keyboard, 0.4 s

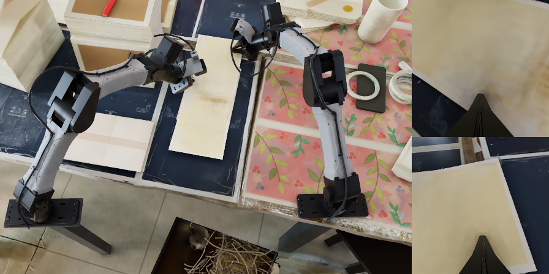R 114 998 815, -71 67 24, 32 -1 95, 0. L -36 1008 692, 53 78 33, 32 17 -93, 0. Camera 1026, 1 90 43, 100 -1 0

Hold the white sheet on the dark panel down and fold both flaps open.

R> r14 w1 i1
